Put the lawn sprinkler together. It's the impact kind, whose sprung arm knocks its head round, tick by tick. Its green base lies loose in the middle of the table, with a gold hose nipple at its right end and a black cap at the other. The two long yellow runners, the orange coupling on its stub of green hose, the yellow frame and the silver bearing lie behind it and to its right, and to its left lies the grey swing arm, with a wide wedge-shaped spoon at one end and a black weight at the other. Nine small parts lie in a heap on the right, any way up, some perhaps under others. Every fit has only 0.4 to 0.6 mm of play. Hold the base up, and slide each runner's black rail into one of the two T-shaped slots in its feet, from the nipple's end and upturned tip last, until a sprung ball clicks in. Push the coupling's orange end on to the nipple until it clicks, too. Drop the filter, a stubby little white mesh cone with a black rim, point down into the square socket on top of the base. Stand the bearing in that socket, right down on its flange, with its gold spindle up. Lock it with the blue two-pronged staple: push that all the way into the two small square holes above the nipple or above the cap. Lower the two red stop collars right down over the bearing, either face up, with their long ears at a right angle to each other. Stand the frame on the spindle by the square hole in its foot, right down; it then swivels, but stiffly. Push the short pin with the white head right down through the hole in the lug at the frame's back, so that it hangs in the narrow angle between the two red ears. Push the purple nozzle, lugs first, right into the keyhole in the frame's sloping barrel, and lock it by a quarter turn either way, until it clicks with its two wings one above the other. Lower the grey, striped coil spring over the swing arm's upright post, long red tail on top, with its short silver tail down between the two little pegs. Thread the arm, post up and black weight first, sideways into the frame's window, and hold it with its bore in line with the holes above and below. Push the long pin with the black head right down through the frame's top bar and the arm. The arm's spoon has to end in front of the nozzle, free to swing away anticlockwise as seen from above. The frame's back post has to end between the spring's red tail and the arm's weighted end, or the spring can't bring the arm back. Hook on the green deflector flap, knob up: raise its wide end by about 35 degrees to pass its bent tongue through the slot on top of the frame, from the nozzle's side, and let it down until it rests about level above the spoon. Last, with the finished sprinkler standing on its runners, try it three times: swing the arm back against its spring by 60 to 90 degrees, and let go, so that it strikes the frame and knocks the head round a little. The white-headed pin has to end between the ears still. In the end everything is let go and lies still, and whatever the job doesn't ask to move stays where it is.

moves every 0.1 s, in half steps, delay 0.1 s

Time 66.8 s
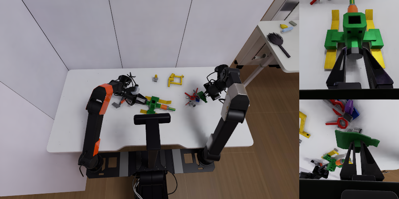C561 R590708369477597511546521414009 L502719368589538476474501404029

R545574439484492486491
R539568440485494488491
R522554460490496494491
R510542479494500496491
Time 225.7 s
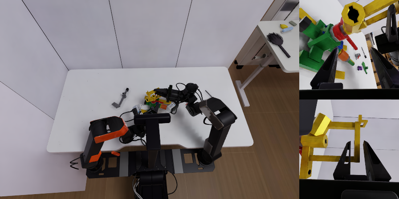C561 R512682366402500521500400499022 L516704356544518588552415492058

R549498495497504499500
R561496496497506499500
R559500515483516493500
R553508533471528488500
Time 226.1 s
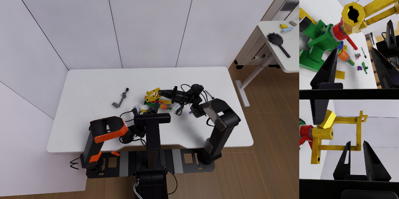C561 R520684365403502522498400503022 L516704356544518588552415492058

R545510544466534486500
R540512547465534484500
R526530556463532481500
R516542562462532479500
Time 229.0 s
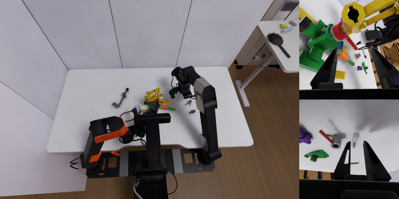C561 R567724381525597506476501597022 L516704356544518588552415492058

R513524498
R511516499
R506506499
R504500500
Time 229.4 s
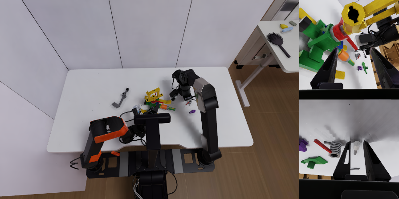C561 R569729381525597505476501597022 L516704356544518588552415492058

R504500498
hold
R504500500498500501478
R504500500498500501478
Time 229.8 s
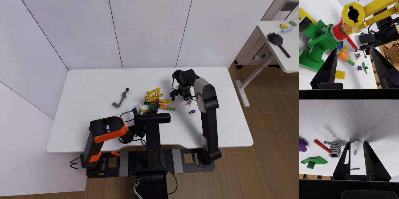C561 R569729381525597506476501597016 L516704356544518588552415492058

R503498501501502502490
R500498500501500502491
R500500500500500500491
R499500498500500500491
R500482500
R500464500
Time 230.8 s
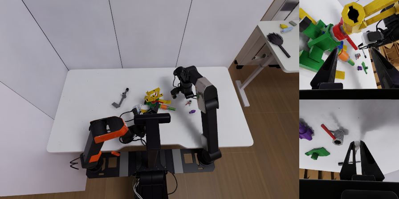C561 R569721381525597505476501597010 L516704356544518588552415492058

R499498503
hold
hold
R486496507505508509491 L497502495503500514500
R472492512510514520491 L495502489503498528500
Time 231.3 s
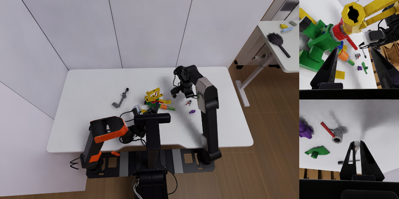C561 R569720381524597505477500597010 L515704356544518588553415491058

R455486517518520531491 L491498482504498543500
R444478518523524540491 L486492478505498549500
R440468515522522543491 L486488478507498553500
R440462515520522544491 L489488479508500554500
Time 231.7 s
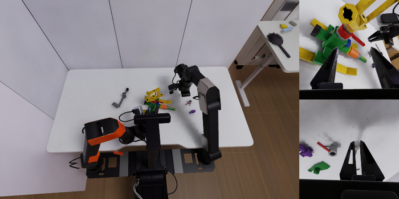C561 R559719384502599514493487599010 L512704353534528590576436491058

R438454511519520546491 L513496495507502553500
R439452509517518547491 L536506513505502554500
R441442503516516548491 L549512525506502555500
R440438501513514552491 L549516525504502556500
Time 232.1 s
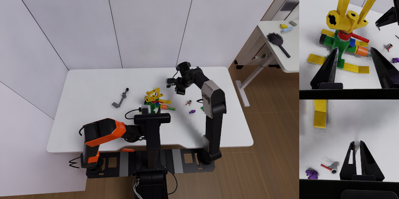C561 R547711387474593526515477596010 L515704353523534591594469488058

R442440496511512553491 L540512520503502546500
R445448490510510551491 L531508518503502537500
R448450477506504551491 L518506509503502519500
R451450469505500554491 L509504504501500506500
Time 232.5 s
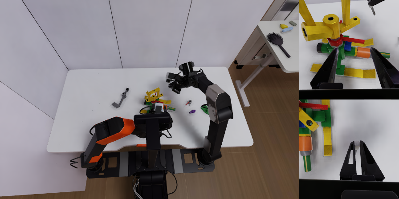C561 R535702387445576535532480593010 L521705356514537592599498486058

R456446457505496554491 L501504502
R461446446501492551491
R469448435500488549491 L500504500
R474450428501484546491
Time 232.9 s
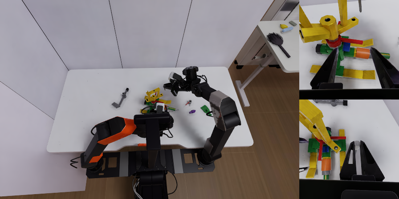C561 R526692380420549534535493594010 L522706357513537592599499486058

R486484446498488528491
R493510470499494512491
R495514487
R495510491
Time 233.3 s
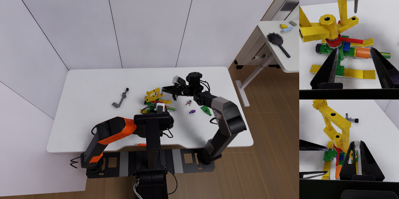C561 R524688373411534529530498595010 L522706357513537592599500486058

R495502496
R495500496
R495502496
R495500496
R496502497
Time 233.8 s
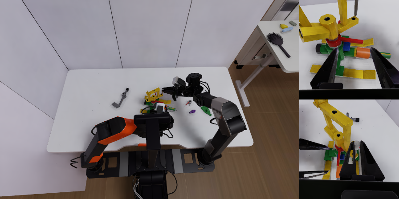C561 R524689372410534528530499595010 L522706357513537592599500486058

R499502498
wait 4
R498498501
R496496502
R497498504
R498498505501500502491
R498498505
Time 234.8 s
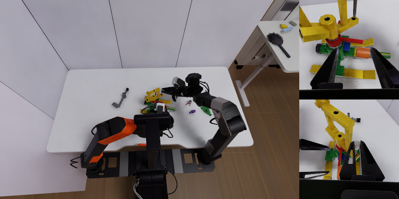C561 R523689372410534528529499596010 L522706357513537592599500486058

hold
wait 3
R504502503
R504504503
R504506503
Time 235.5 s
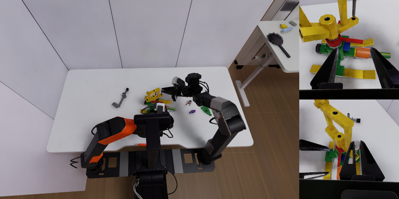C561 R523689372410533527529499596010 L522706357513537592599500486058

R503508501
R503510501
R504512498
R504514498
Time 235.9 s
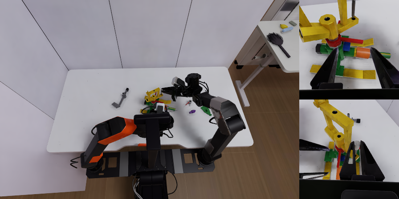C561 R523690372410533527529499596010 L522706357513537592599500486059

R504514498
R503514501
R503512501
R503510501
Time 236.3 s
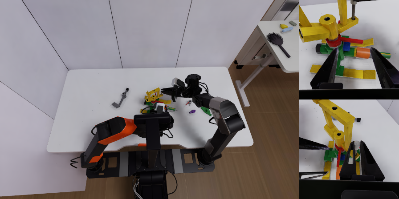C561 R523691372410533527529499596010 L522706357513537592599500486059

R504508500
R502508499
R502506499
R502506499
R502504499
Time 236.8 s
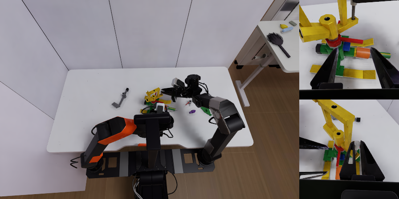C561 R523692372410533528529499596010 L522706357513537592599500486059

hold
hold
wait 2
R501504502500500500507
R501508502
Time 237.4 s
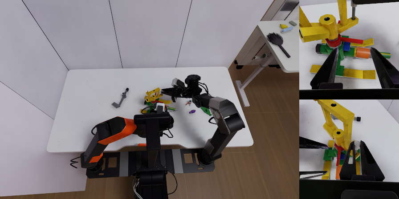C561 R523692372410533527529499596010 L522706357513537592599500486059

R500518500
R500520500
R500516500
R499514498
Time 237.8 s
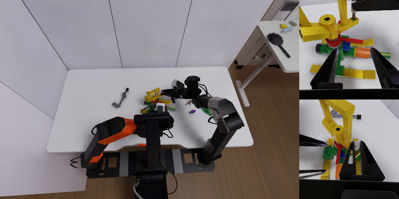C561 R523695372410533527529500596010 L522706357513537592599500486059

R497514499
R496516497
R496512497
R497512499
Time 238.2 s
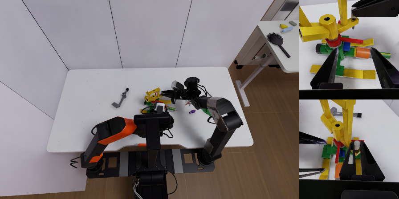C561 R523698372410533527529500596010 L522706357513537592599500486059

R497512499
R499508498
R499504498
hold
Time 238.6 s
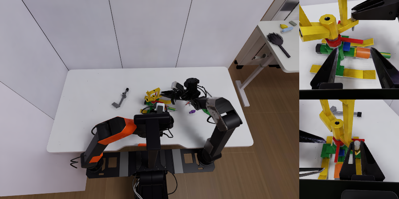C561 R523699372410533528529499596010 L522706357513537592599500486059

hold
R497502499500498500514
R497502499500498500512
R498502501500500500508
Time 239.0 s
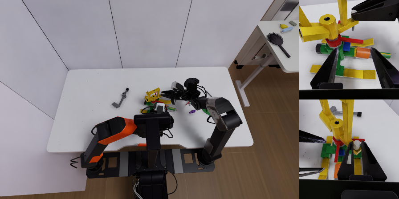C561 R523699372410533528529499596018 L522706357513537592599500486059

hold
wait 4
R516494496
R532488493
R549486495496506497500
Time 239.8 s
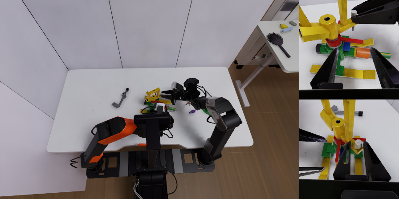C561 R524700371409533526528500596022 L522706357513537592599500486059

R558482499494512496500
R557500511482524487510
R554520522471534479510
R553528520468538476515
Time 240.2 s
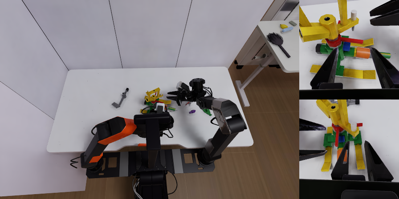C561 R533702371415543530538509592029 L522706357513537592599500486059

R555530515467536474510
R560528503468534472514
R562526498468534469509
R568522488468534469513
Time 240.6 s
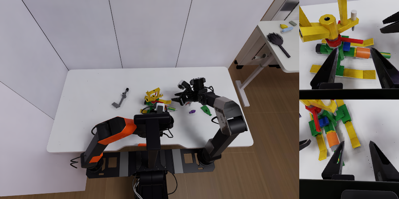C561 R544710372435568534562520576046 L522706357513537592599500486059

R570518480468534469509
R577512470469534466505
R577506463470532464500
R580496454472528463500
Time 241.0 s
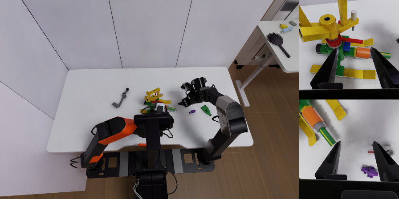C561 R558716365462588527582519555057 L522706357513537592599500486059

R582490449471526461500
R569484455476522467500
R555482463484518472500
R531488482493510486500
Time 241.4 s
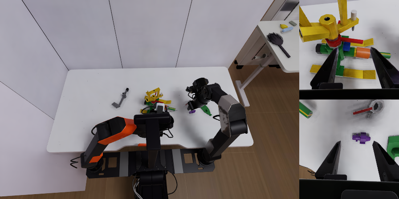C561 R573715355489599512592505539057 L522706357513537592599500486059

R512492496
R505494504
R503494505
R503494505
R503494505
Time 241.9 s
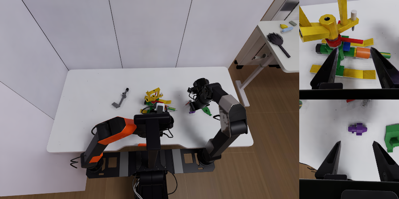C561 R575715353494599509593503536057 L522706357513537592599500486059

R504496503
R501496502
hold
hold
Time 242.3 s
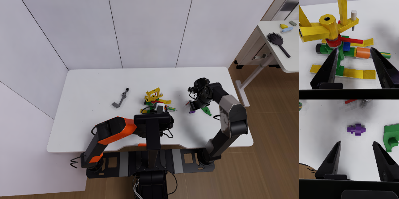C561 R575714354494599510593502535057 L522706357513537592599500486059

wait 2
R498516501
R497532504
R496554502499500498500
R496566502498500496500
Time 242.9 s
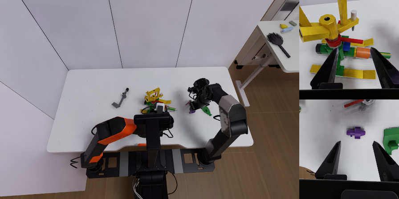C561 R575717355493599513594502535057 L522706357513537592599500486059

R499560498495498496500
R497548495495498496500
R498534496
R497524495
